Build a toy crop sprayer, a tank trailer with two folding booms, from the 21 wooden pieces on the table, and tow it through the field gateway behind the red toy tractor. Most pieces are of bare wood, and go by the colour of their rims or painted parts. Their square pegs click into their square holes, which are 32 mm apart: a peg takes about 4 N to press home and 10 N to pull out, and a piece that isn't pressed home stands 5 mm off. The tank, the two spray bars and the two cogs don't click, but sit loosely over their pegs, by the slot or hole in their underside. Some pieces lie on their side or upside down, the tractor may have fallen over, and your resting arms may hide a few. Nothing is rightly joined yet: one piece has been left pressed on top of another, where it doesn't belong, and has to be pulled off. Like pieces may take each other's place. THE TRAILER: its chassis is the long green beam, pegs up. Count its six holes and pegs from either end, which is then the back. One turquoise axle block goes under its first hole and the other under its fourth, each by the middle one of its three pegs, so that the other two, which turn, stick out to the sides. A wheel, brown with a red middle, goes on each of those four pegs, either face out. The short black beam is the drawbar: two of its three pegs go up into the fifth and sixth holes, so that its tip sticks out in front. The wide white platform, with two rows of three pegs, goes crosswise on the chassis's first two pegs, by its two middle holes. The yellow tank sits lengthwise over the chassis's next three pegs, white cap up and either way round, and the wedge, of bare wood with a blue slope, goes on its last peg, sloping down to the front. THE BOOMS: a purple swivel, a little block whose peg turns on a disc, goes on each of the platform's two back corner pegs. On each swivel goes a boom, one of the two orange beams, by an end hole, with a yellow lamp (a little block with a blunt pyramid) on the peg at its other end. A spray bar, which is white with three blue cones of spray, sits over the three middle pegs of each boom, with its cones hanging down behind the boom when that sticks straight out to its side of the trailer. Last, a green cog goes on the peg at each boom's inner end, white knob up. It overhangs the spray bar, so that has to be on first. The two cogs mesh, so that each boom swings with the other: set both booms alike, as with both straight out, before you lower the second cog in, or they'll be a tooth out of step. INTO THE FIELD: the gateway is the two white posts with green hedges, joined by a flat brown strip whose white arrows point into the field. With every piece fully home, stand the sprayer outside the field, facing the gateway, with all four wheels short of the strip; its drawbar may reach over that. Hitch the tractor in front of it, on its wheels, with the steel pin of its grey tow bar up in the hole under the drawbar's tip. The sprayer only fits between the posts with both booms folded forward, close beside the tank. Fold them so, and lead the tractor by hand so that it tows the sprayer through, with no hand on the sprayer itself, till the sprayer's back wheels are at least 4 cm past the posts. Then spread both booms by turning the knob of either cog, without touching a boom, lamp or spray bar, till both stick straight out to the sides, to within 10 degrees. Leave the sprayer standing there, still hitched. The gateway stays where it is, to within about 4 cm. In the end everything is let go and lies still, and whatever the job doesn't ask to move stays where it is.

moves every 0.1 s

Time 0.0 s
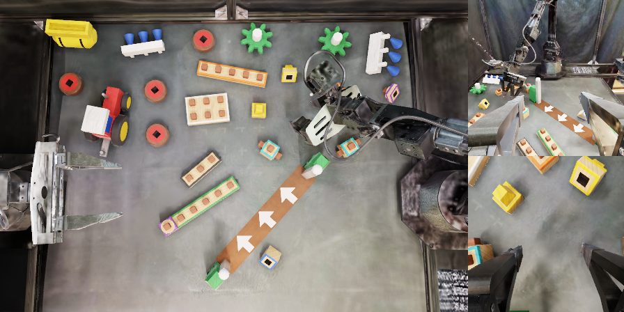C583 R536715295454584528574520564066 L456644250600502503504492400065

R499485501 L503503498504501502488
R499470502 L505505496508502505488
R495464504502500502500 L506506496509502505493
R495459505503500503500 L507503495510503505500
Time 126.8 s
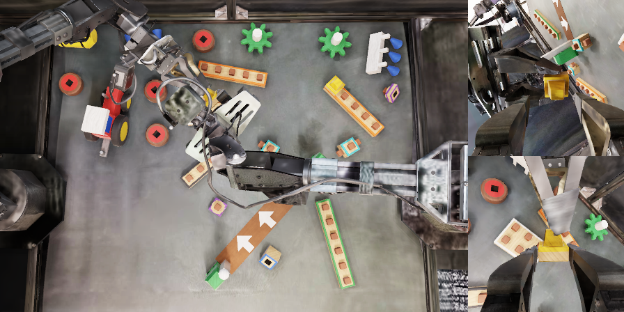C583 R490685297479570568571463560030 L482680295572529437504589546051

R497488505501501504490 L499503498
R497488505501501504490 L499503498
R497488505501501503490 L498503498
R497488505501501503490 L498503497
R496488504501501504490 L499503498
R496488504501501504490 L499502498
R497488504502501503490 L499503498
R497488504501501503490 L499502497
R497488504501501504490 L499503498
R497487505501501504490 L499502498
R497487505501501504490 L499502498
R497488504501501504490 L500502498
R497487505501501503490 L499502499
R496488504501501503490 L499502498
R496489504501501503490 L499502498
R496488504501500504490 L499503498
R496488504501501504490
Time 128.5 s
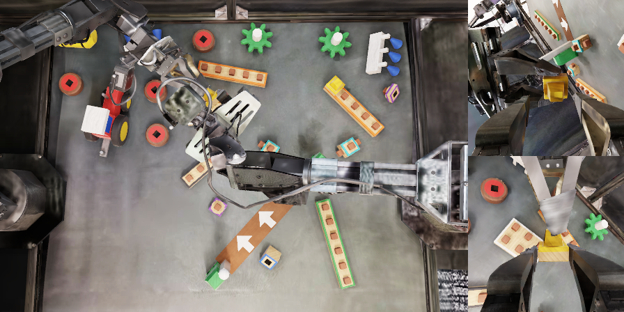C583 R490685297479570568571463560030 L482680294572529437504589546051

R496488505502501504490
R497488503501501503490
R497487505501501503490
R497488504501501504490
R497488505501501504490
R497488505501501503490
R497488505501501503490
R497488504501501503490
R497489504501501503490
R496488504502501504490
R496488504501501504490 L501500502502501500500
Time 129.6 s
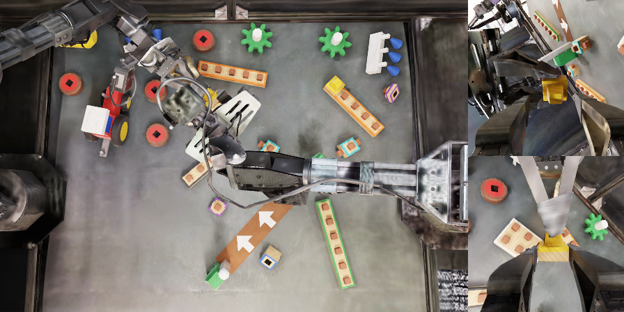C583 R490685297479570568571463560030 L482681294572529437504589545051

R497488505501501504490 L502501504504501500500
R497488504501501504490 L503501505505501500500
R496488504501501504490 L502500504503500500500
R497489503501501503490 L502498503
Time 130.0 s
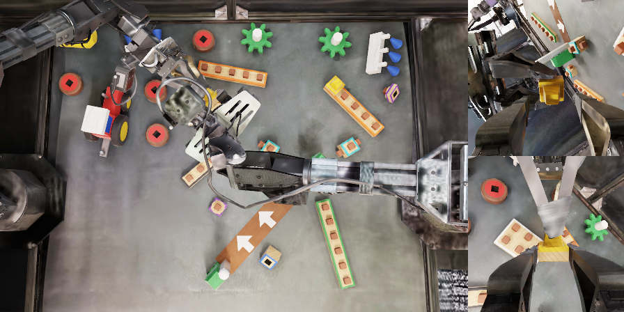C583 R490685297479570568571463560030 L482682294571531437503588547051

R497489503501501503490 L501498503
R497487505501501504490 L501497502
R497490504501501503490 L502497502
R496489503501501503490 L501497503
R497489505501501503490 L501497502
R497488505501501504490 L501498502
R496488503501500504490 L501498502
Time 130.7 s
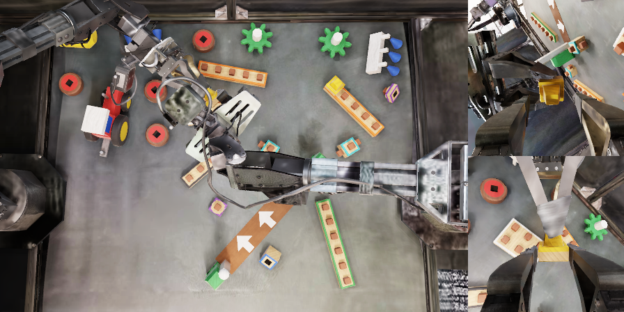C583 R490685297479570568571463560030 L482682294571531437503588547051

R496489504501501503490 L501499502
R496487504501501504490 L501497503
R496489503501501504490 L501497503
R496489504501501504490 L501497502
R496489504501501503490 L501498503
R497488505501501504490 L501497502
R497488505501501503490 L502497502
R496489503501501503490 L501497503
R497489504501501504490 L501497503
R496488504501501504490 L502497502
R496489503501500504490 L501498501
R497488505501501503490 L501497502
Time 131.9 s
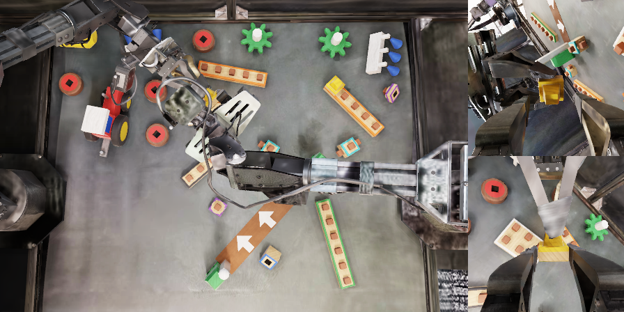C583 R490685297479570568571463560030 L482682294571531437503588547051

R496489504501501503490 L501497502
R497488505501501503490 L501497502
R497490504501501503490 L501497502
R497488504501501504490 L501498502
R496488504501501504490 L501498502
R496488505501501504490 L501498502
R497488505502501503490 L501497503
R497489505501501503490 L501497502
R497488504501501504490 L501499502
R497489504501501503490 L501497501
R496487505501501504490 L501498501
R497488505501501503490 L501497502
R497489504501501504490 L501498502
R497488504501501504490 L501497501
R497488504501501504490 L500499502
R497488505501501503490 L501498501
R497488505501501503490 L500498501
R497489504502501503490 L501497502
R497489504501501504490 L505500499
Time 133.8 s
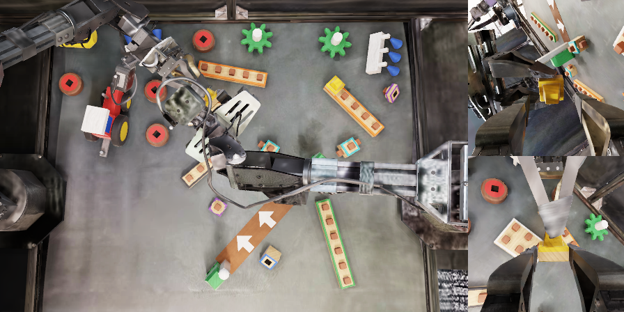C583 R490685297479570568571463560030 L482682295571531437503588548051

R497489505501501503490 L507501496
R497489504501501503490 L509502494499499500500
R498489503501501503490 L507502495
R497490504501501503490 L506503495
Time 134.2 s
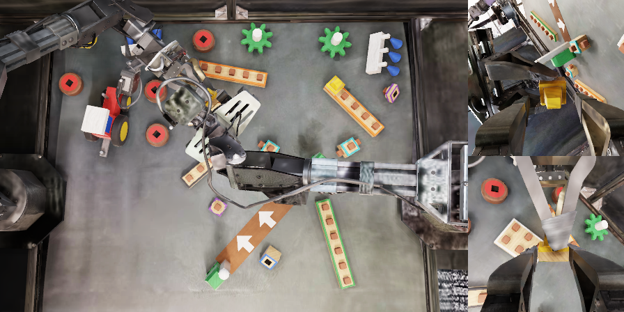C583 R490685297479570568571463560030 L485682293572531438503588548051

R497489505501501503490 L506503495
R497489504501501503490 L505503494
R497488504501501504490 L505503493
R497489505501501503490 L503503496
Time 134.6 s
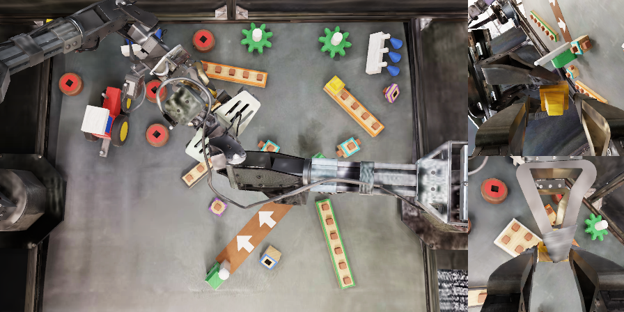C583 R490685297479570568571463560030 L487683291572531438503588548051

R496488503501501504490 L502502497
R497488505501501503490 L500501500
R497490504501501503490
R496488504501501504490
R497489504501501504490
R496488504501501503490
R497488504502501503490
R497488505501501504490 L499502499
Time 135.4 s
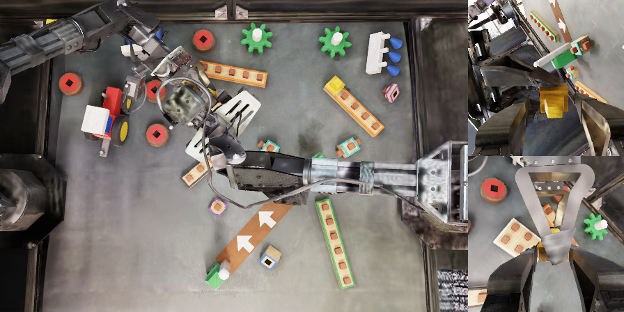C583 R490685297479570568571463560030 L487683291572531438503588547051

R496490504501501503490
R496489504501501503490
R497489504501501503490
R496489503501500504490
R496489504501501504490
R496488504501501503490
R497488504502501503490
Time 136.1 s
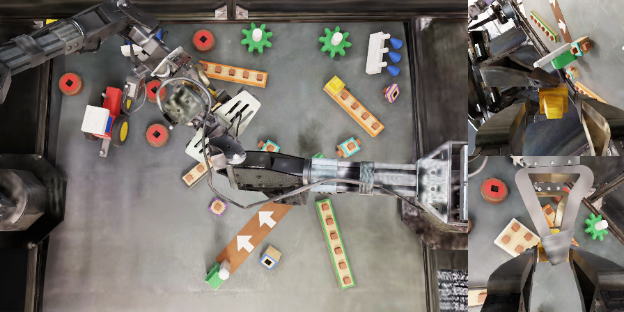C583 R490685297479570568571463560030 L487683291572531438503588547051

R497489504501501504490
R496488504501500504490
R497490504501501503490
R497489503501501503490
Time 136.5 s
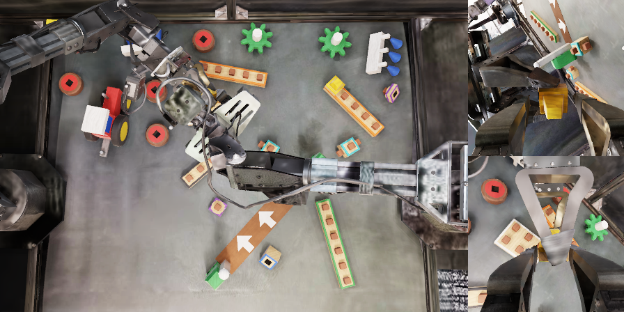C583 R490685297479570568571463560030 L487683291572531438503588547051

R497488505501501503490
R497489504501501503490
R497488505501501504490
R497488504501501504490
R497488505501501503490
R498490505501501503490
R497488505501501503490
R497488505501501503490
R496489504501501504490
R497488505502501504490
R497489504501501503490
R497489505501501503490
R497489504501501503490
R497488504501501504490
R497489504501501503490
R497488504501501503490
R498489505501501503490
R497489504501501504490
R497489505501501503490
R497488504501501504490
R497487506502501504490
R497489504501501503490 L500500500501501500460
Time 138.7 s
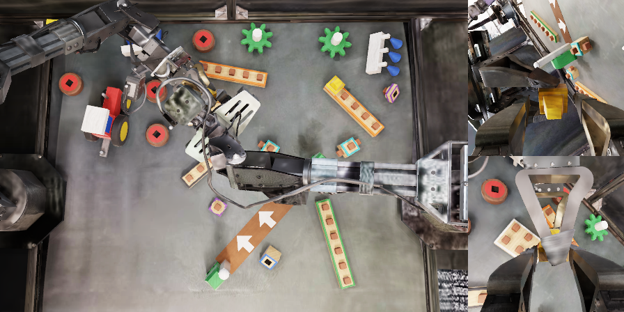C583 R490685297479570568571463560030 L487683291572531438503588547044

R497488504501501503490 L500500499501501500460
R497489505501501503490 L501500500500500500463
R497490503501501503490 L501499501500500500470
R498489504501501503490 L500500501500500500470
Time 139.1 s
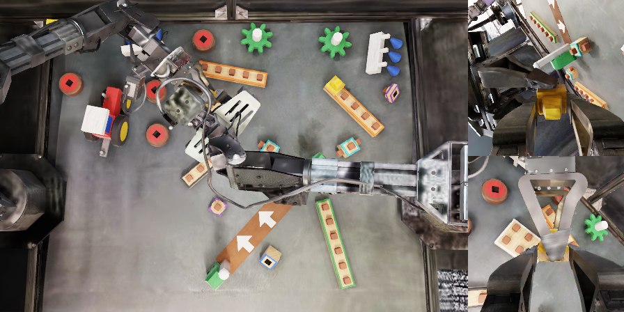C583 R490685297479570568571463560030 L487683291571532437503588548031

R498492504501501503490 L501499501500500500470
R497490504501501503490
R498489505501501503490
R497490505501501503490
R498490505501501503490
R497489504501501503490
R497489504501501503490
R498490504501501503490
R497490504501501503490
R498491505501501503490
R497489504501501503490
R497490504501501503490
R498491505501501503490
R497490503501501503490
R497490503501501503490
R498490504501501503490
R497490503501501503490
R497489504501501504516
R497490504501501503516
R497490504501501503514
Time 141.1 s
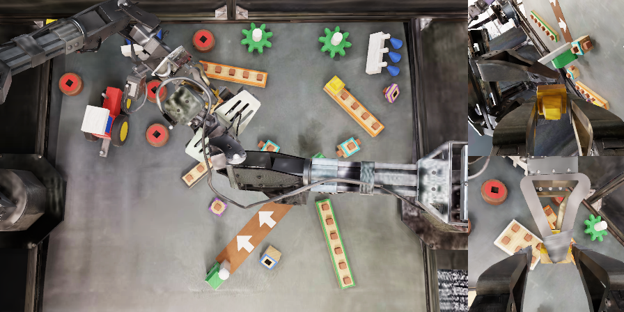C583 R490685297479570568571463560044 L487683291571531437503588547031

R498491504501501503500 L498502500
R498492503501501503500 L497502501
R497491504501501503500 L498502501
R497490504501501503500 L498503501
R500485496 L498502501
R502478487500500502500 L498502500
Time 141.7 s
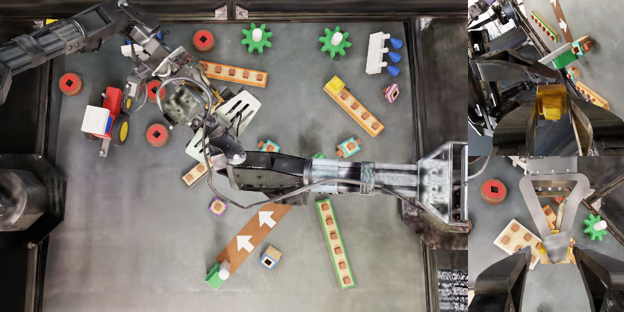C583 R490685297479570568571463560045 L487683291571531437503588547031

R504472480 L498502501
R505470476500499502500 L498502502
R501476484 L498502501
R500484495 L498503501
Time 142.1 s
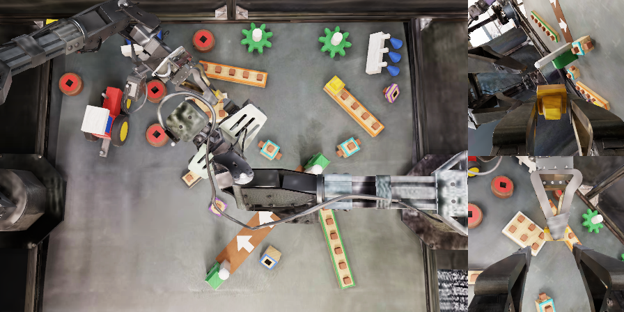C583 R492678289478571567570463561045 L487683291571531437503588547031

R499490500 L498502501
R499490503 L498501502
R500491504 L498502501
R499490504 L498502501
R499491503 L498502501
R499490504 L498502501
R499490504 L498503502
R499490504 L498502500
R498489504501501503500
R499490504 L498502501
R499490504 L498503501
R498490504 L498502501
R498490504501501503500 L498502501
R499491504 L498502501
R499490504 L498503501
R498491503 L498501501
R498491504 L498502501
R498490504
R497490503
R498491503 L499502500
R498490503 L499503500
R498490504
R497490503501500503500
R498491503 L498503501
R498490504501501503500
R498490504501501503500
R498490504
R498490504
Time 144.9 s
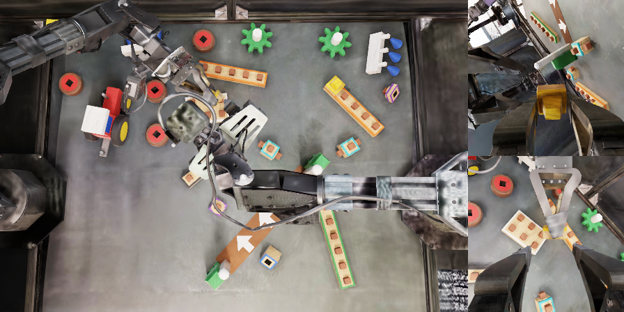C583 R492678289479571567570463561045 L487683290571532437503588548031

R499491505
R498490504
R509488497 L502504500505503502490
R520486490501501502500 L503506500510506503490
R529487486 L508511501513507504490
R534490484501500502500 L511514502515508505490
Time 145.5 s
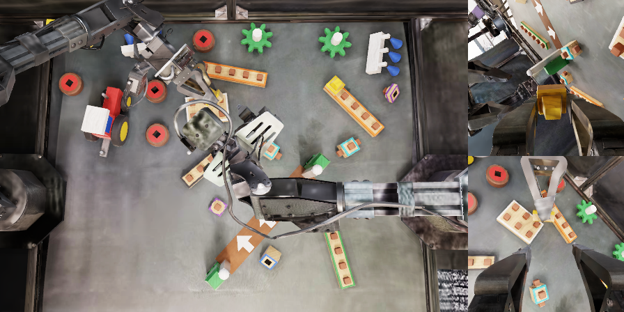C583 R500677285479571568570462561045 L487687292566541437502582557031

R529493488 L511513502513506504490
R530495490 L512512504514506504490
R533496491500500501500 L512514507515506504490
R529497492 L512512506513506503490
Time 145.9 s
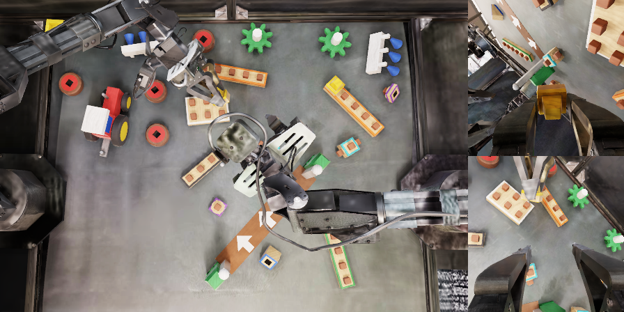C583 R511676281480571567569462561045 L489692294560554440502573568031

R525497493 L514512509515506503490
R526500494 L516512511519507503490
R516499497 L518512514521508503490
R506497499 L519511515522508503490
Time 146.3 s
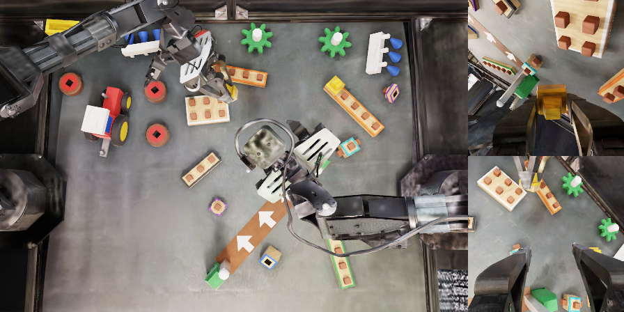C583 R520676279479571567569462562045 L493698298552567448505559581031

R499498501 L521509517522507502490
R497498501 L522508518522507502490
R497497502 L522506519523507501490
R498497503 L524502520523507500490
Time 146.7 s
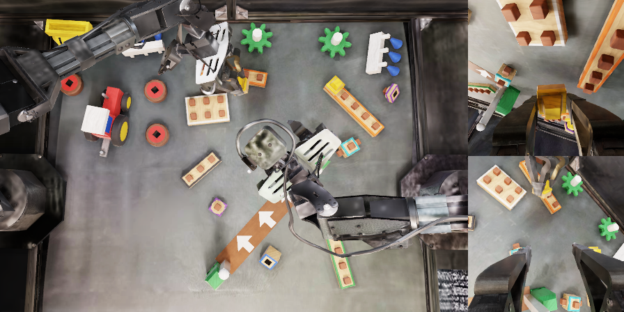C583 R521676279479571567569462562045 L499703305545581462511537592030

R498498502 L518498514516505499490
R497498501 L517496512514504499490
R498498502 L516495513514504499490
R497497502 L518493514514504498490
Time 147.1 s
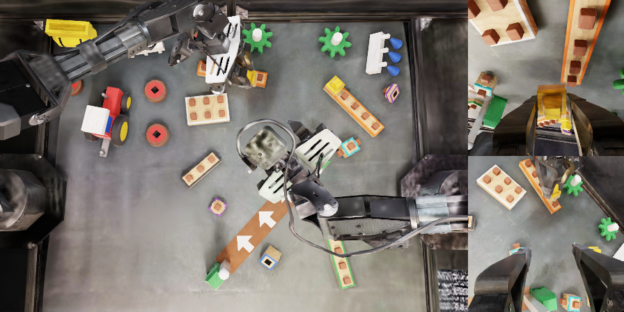C583 R521677279479571567569462562045 L504705311543587476516519597030

R497497501 L515493509511503498490
R497496502 L513495506509503498490
R497497501 L510498505507502498490
R496496501 L510500505506502498490
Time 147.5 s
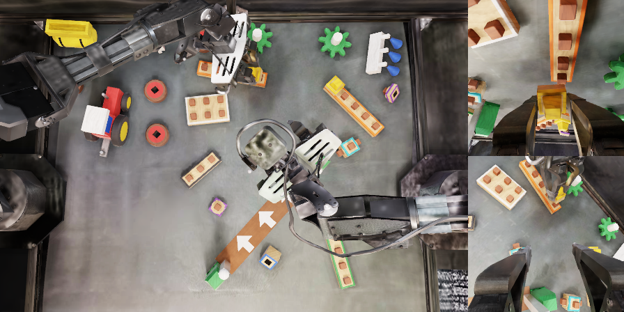C583 R521677279479571567569462562045 L506706314542589482518512598030

R497497502 L510499504506503498490
R497497502 L510499503506503498490
R497497502 L510498504507503498490
R497496502 L509496502505503498490
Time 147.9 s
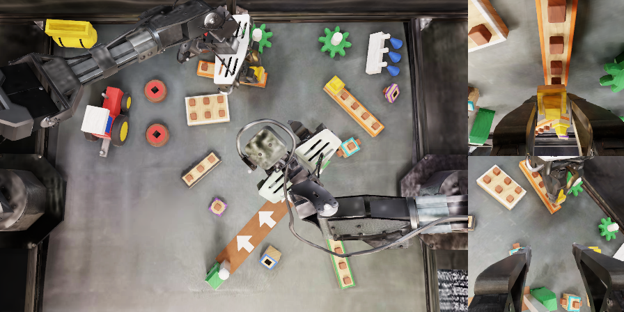C583 R521677279479571567569462562045 L507709315542589484519508598030

R496496501 L508493502504502498490
R497496502 L507491500503502498490
R497497502 L506492500503502498490
R497497502 L507491500503502498490
R496497501 L506492501503502498490
R498497502 L506492500503502498490
R497497502 L506491500503501498490
R497497502 L506491499503502498490
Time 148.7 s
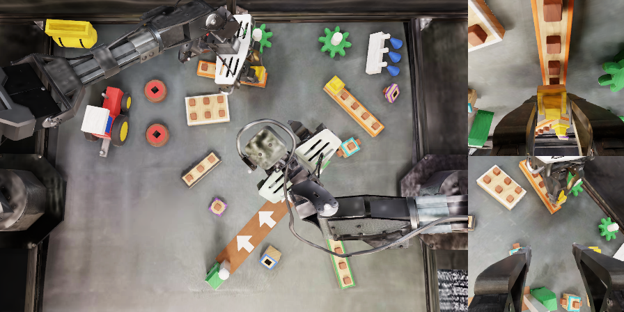C583 R521677279479571567569462562045 L508709316542590485520507598030

R497497502 L506492499502501498490
R497497502 L505492499502501498490
R497497501 L505492499502502498490
R497497501 L506492498502502498490
R497497501 L505491499502502498490
R497497502 L505492500503501498490
R497497502 L507494500504501499490
R497497501 L509495501505501500490
R497498501 L510496500505501500490
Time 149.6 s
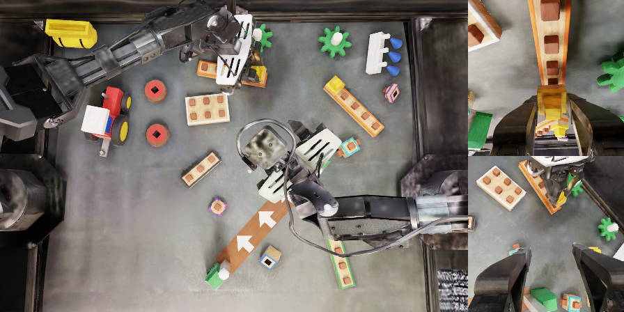C583 R521676279479571567569462561045 L508710316541590487520505598030

R497497501 L510497500505502499490
R497498501 L509495501504502499490
R497497501 L507493501503501498490
R497498501 L506491501502501498490
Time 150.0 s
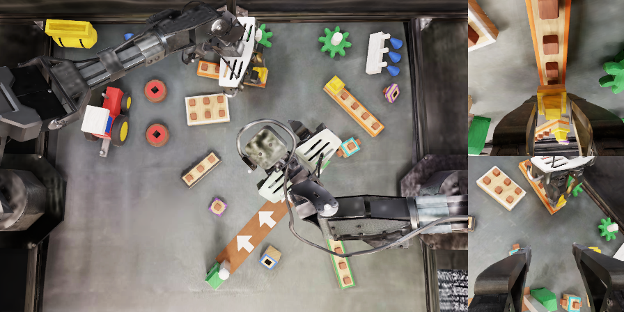C583 R521676279479571567569462561045 L509711316540591488520504598030

R498497501 L506492500
R497497501 L505492500
R498498502 L505490501503501498490
R497498501 L505491501502501498490
R497498500 L506490501502501498490
R498498501 L505492501
R497497501 L506491501503501498490
R497498501 L506491500503501498490
R498499501 L506490501503501498490
R497499500 L506491500
R497498501 L506490500502501498490
R498498501 L506492499
R497498502 L506491500502501498490
R498498502 L505491501502501498490
R498498502 L506492499502501498490
R497498501 L506492500502501498490
R497498501 L506490501502500498490
R497498501 L505491501502501498490
R498498501 L506490501503501498490
R497498501 L506491500502501498490
R498498501 L505492501502501498490
R498498501 L506491500502501498490
R497497501 L505491501503501498490
R497498501 L505492500502501498490
R497497501 L505492500
R497498501 L505491501502501498490
R497498501 L505492500
R497498500 L505492501503501498490
R497498501 L505492500503501498490
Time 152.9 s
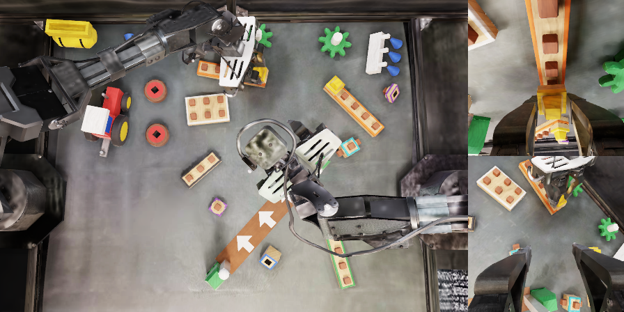C583 R521676279479571567570462561045 L509711316541591488520504598030

R497498501 L504492501502501498490
R497498501 L504490500
R497498501 L504492499
R497498501 L504492500
R498498501 L504492500
R498498501 L504491501503501499490
R498498501 L503492501
R498498501 L504492500
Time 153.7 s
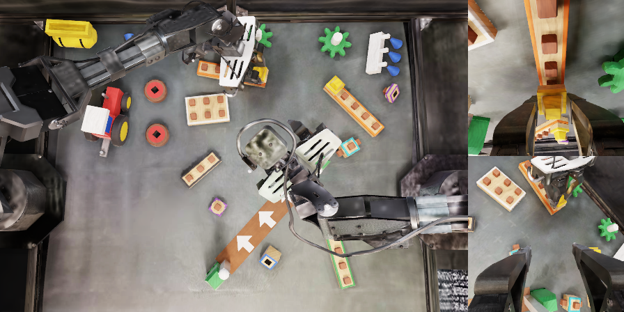C583 R520676279479571567570463561045 L509711316540591488520504598030

R497498501 L505491499502501498490
R498498500 L506490500502501498490
R498498501 L505494499
R497498501 L505496498501501498490
R498499501 L504497498
R498498502 L503495499
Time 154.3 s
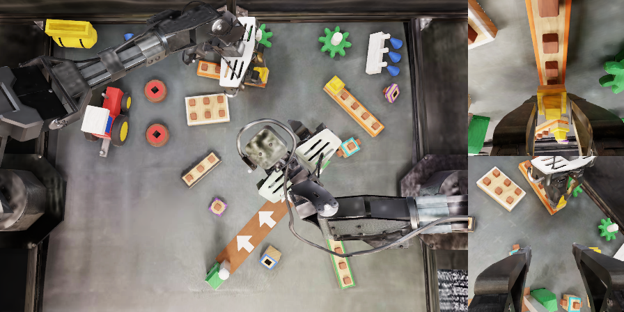C583 R520676279479571567570463561045 L509711316541590488520504598030

R497498501 L503496499
R497499500 L503496499
R498499501 L503495499
R497498501 L503495498
R497498501 L503495499
R498498501 L503496498
R497498501 L503495499
R498498501 L503496499
R498498501 L503496499
R498498501 L503496499
R498498501 L503496499
R497498501 L502495500
R498498501 L503496500
R498498501 L504495498
R498498500 L503494499
R498498501 L502496499
R498498501 L503495500
R498499501 L503495499
R498499501 L503494499
R498498501 L503495498
R498498501 L503496498
R498498501 L502496499
R498498501 L503495499
R498498501 L503495499
R498497501 L503495499
R498499501 L503495499
R498499500 L503495498
R498499501 L504490500502501498490
R498499500 L506486503503500497490
L505487502503501498490
L506487501503501498490
R498499501 L504488502504501498490
R498499500 L505488502505501499490
L505487502504501498490
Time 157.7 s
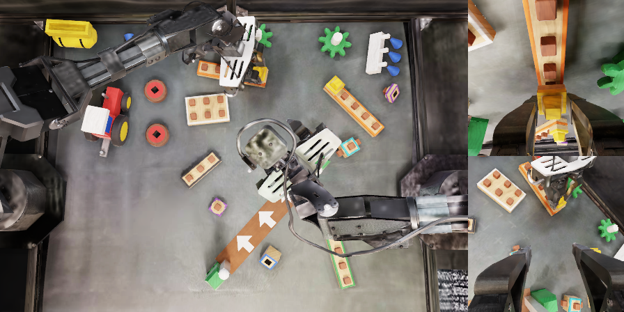C583 R520676279479571568570463561045 L509712317540591489519503598030

L506485500503501498490
L507485500503501498490
L506486500503501498490
L507485501503501497490
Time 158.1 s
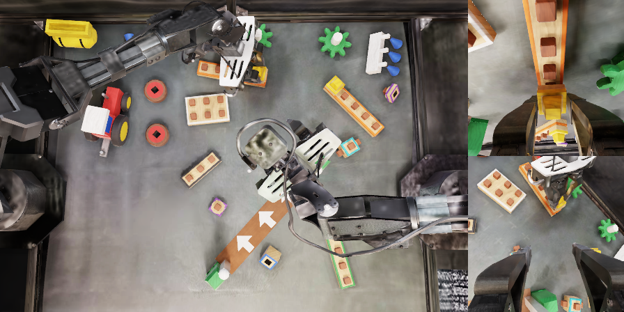C583 R520676279479571568570463561045 L509712317540591489519503598030

L507486500503501497490
L507486499503501497490
L506488499503501498490
L506487499503501498490
L506487499503501497490
L506486500503501497490
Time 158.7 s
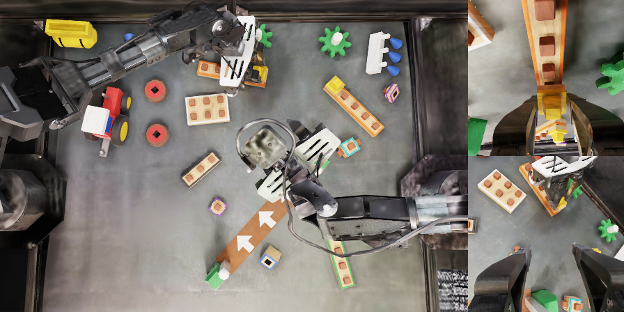C583 R520676279479571568570463561045 L509711317540591490519503598030

L506487499503502498490
L504487500503502498490
L505485500503501498490
L506485499503501497490
L505486500503501497490
L506486500502501497490
